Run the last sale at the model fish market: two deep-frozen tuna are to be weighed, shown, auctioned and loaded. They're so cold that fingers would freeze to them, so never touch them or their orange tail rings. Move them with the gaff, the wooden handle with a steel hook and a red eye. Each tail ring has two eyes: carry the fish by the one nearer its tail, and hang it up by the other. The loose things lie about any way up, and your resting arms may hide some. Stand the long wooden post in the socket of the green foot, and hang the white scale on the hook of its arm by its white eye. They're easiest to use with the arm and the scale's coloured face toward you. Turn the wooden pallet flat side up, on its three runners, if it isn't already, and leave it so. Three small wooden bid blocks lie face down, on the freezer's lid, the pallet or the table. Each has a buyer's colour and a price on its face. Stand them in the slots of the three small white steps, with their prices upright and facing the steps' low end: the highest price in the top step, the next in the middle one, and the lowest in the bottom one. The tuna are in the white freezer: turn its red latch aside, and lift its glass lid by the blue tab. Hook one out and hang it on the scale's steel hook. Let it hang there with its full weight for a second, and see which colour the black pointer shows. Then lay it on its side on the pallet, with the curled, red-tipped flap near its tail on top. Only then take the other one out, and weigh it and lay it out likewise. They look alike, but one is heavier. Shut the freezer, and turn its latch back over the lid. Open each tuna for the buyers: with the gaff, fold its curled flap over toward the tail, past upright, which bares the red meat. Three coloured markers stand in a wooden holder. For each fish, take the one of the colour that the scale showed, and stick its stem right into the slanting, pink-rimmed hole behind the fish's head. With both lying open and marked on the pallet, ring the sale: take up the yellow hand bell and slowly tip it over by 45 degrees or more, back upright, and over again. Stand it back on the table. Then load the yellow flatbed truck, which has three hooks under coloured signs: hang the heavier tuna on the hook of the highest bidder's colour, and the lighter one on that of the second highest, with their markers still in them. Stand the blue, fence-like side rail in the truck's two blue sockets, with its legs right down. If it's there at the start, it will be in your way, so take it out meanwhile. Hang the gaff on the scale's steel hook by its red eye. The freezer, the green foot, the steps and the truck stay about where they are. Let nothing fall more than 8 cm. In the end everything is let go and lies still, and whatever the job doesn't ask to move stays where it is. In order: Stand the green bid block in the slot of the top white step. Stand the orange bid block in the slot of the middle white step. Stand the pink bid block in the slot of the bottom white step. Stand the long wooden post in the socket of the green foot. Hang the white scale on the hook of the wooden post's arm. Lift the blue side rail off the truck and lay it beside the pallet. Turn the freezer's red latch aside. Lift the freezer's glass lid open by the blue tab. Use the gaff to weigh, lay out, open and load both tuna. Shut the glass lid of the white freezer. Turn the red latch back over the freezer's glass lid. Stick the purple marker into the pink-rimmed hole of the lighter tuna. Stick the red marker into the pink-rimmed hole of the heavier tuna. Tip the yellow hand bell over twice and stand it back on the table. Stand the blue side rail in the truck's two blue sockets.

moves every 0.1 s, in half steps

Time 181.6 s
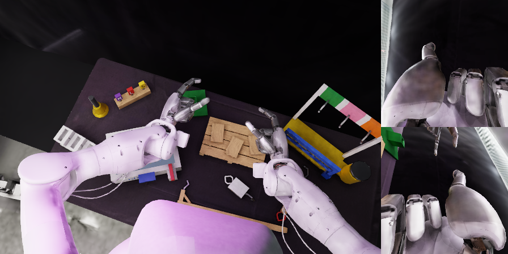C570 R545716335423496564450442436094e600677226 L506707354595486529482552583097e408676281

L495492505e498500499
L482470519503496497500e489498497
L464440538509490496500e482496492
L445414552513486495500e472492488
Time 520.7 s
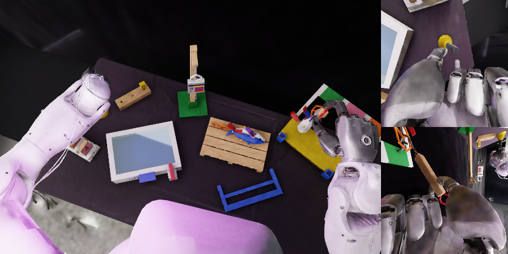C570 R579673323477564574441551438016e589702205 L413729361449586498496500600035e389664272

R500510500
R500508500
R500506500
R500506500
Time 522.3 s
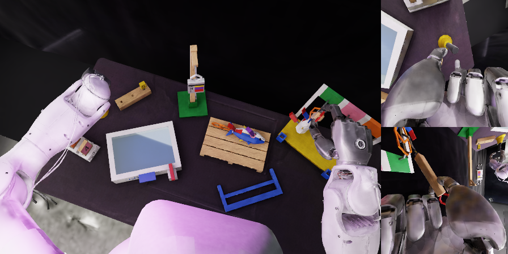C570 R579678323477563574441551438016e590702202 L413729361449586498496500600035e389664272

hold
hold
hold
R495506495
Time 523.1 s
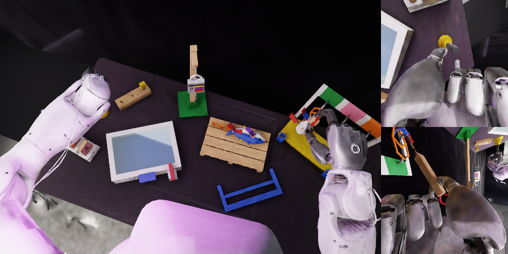C570 R576680320477564574441551438016e589703199 L413729361449586498496500600035e389664272

R491500488
R491494488
R488488486
R489492488
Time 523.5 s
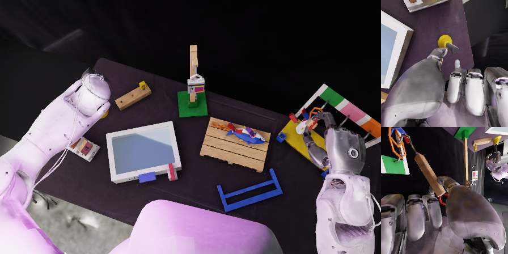C570 R574678317477563574441552438016e588703197 L413729361449586498496500600036e389664272

R492496492
R494496493
R494498493
R494500493
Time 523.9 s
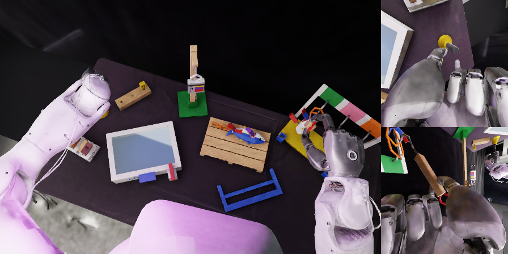C570 R572677316477563574441552438016e588704196 L413729361449586498496500600036e389664272

R495500495
R497498495
R497498495
R495500495
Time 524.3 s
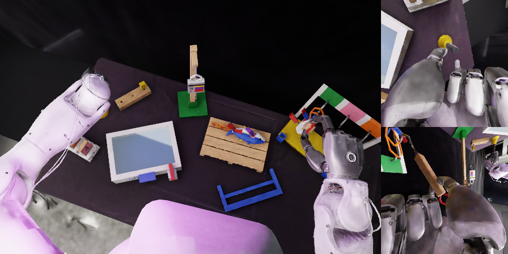C570 R571677315477563574441552438016e588704196 L413729361449586498496500600036e389664272

R495500495
R497500495
R497500495
R497500497
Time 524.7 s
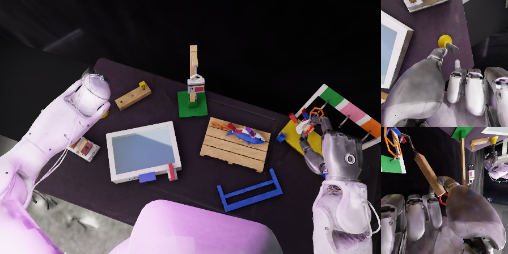C570 R570676314477563574441552438016e588704195 L413729361449586498496500600036e389664272

R497498497
R495498495e490508502
R495500495e488510503
R497500497
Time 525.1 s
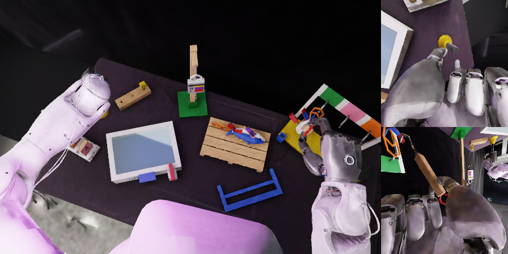C570 R570676313477563574441552438016e586705195 L413729361449586498496500600036e389664272

hold
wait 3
R492504502e501500504
R469512509498494500490e502498508
R443520520500486500490e504496516
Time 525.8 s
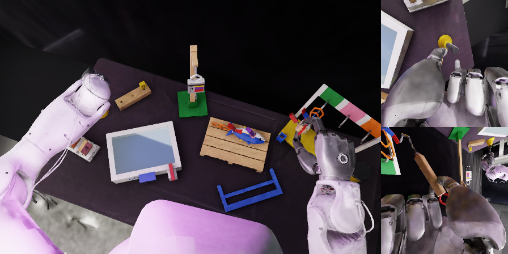C570 R565678314475564572443551435016e587705197 L413729361449586498496500600036e389664272

R421530523500482502490e507494519
R405540523500480502490e507492521
R393550517499476502490e508492525
R389556510499476502490e508492525
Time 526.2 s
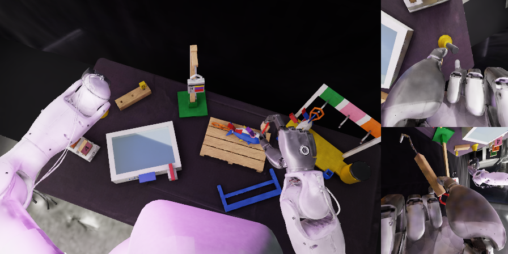C570 R543688318462564567454549426016e588703201 L413729361449586498496500600036e389664272

R391560501498476500490e508490523
R402562493496478501490e508490523
R414560486496480501490e507490519
R432554483498484499490e506492515
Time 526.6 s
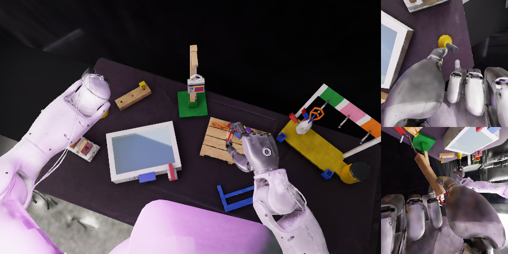C570 R524700316452565559465547419016e589701206 L413729361449586498496500600036e389664272

R452540487498488499490e505494511
R473524492498494500490e502496508
R491508496e502498501
hold
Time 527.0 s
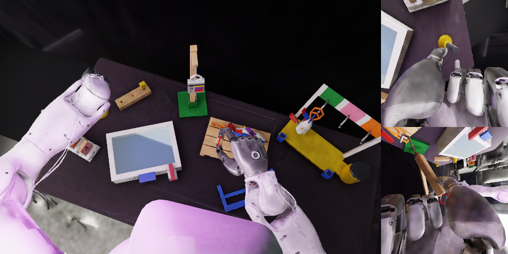C570 R517706314449566555470546417016e590701207 L413729361449586498496500600036e389664272

hold
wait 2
R500510502
R501520504
R501524504
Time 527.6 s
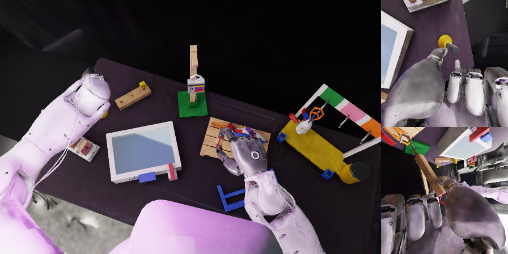C570 R517708315449566555470546417016e590701207 L413729361449586498496500600036e389664272

R501522504
R501522504
R501522506502502500490
R502522508
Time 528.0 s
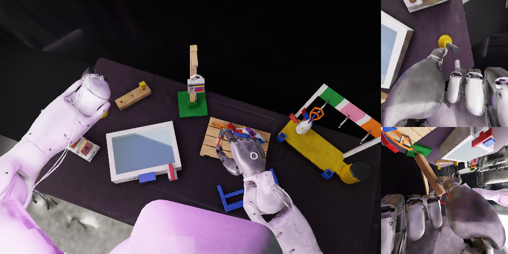C570 R518713316449566556469547417016e589702207 L413729361449586498496500600036e389664272

R502520508
R501510504
R501502504
R502502508e507490511
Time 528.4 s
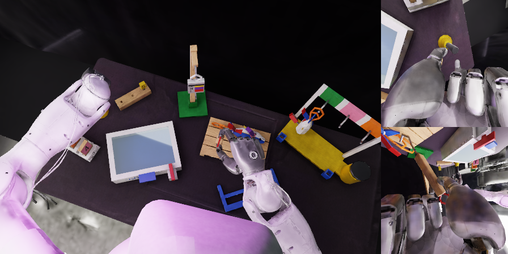C570 R518715317450566556469547417016e588702207 L413729361449586498496500600036e389664272

R503500512e508490515
R505496513
R505496511
R504498507
